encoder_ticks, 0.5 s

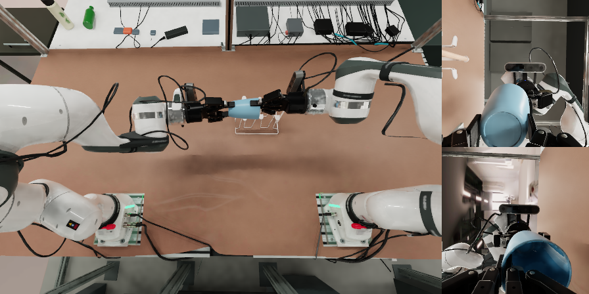R joints 8 -12 23 -149 115 110 -51, 346 -75 360, 2 100 -6, 0 -6 -100, 7. L joints -26 1 -15 -142 -128 115 61, 347 -2 324, 8 -100 0, 0 0 100, 61. Camera -10 32 937, 32 1 -95, -1 -100 -2
2144,1908,2312,348,3354,3302,1467,7,1753,2063,1878,429,593,3357,2740,61

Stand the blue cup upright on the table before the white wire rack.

2150,1884,2317,335,3355,3312,1481,0,1775,2016,1914,367,643,3311,2726,88
